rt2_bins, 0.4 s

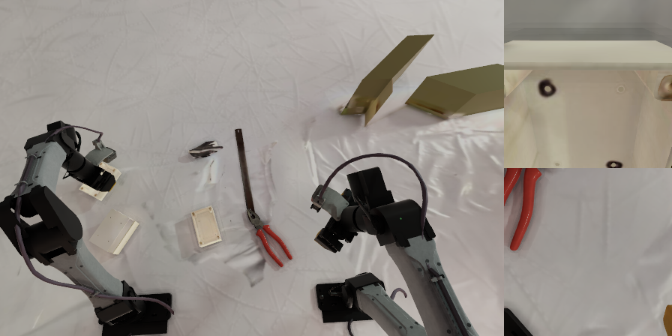R 186 -236 182, 20 26 -94, 79 -62 0, 93. L 382 454 49, -3 -1 -100, -47 -88 2, 67. Camera 42 -28 886, 39 -2 -92, -6 -100 0

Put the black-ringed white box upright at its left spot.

0 128 128 128 128 128 128 0 128 129 119 128 129 128 129
